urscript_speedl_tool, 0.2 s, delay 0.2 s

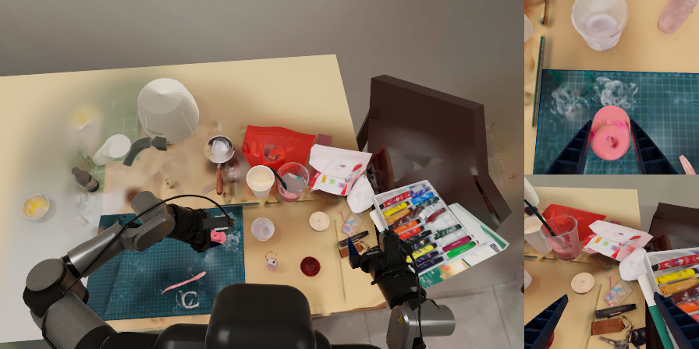R 288 1070 266, -19 56 81, 97 0 23, 101. L -142 1191 300, 50 87 4, 10 -1 -99, 42. Camera 1246, 0 92 39, 100 0 0

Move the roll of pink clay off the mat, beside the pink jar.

speedl(in_tool([0.000, 0.000, 0.000, 0.00, 0.00, 0.00]), a=5) # right
rq_move(0) # right
speedl(in_tool([0.172, 0.187, -0.009, -0.19, 0.01, 0.36]), a=5) # left
rq_move(178) # left
